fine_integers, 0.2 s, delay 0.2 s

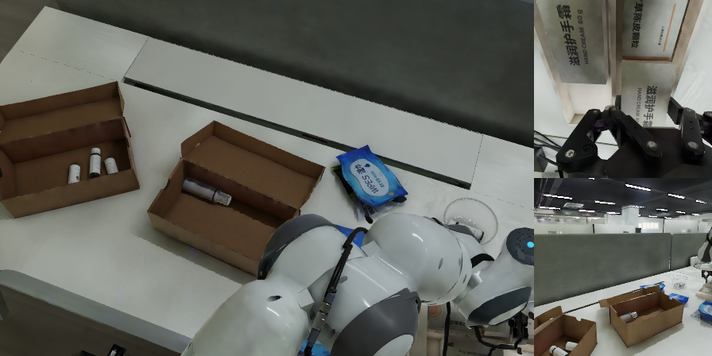R 509 -504 48, 4 -25 -97, 98 20 -1, 62. Camera -11 -160 1253, 47 17 -86, 34 -94 0
50906,-50362,4822,18566,22783,-2563,6222

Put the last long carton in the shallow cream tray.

51170,-50338,4371,18429,22564,-2599,2265
